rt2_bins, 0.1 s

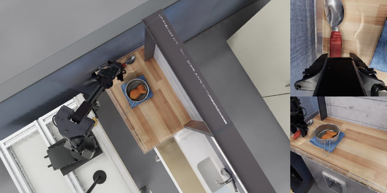R 233 242 20, -5 14 -99, 22 -97 -15, 41. Camera 278 20 956, 3 8 -100, 92 -39 0

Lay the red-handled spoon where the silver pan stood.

0 128 128 128 129 127 127 215
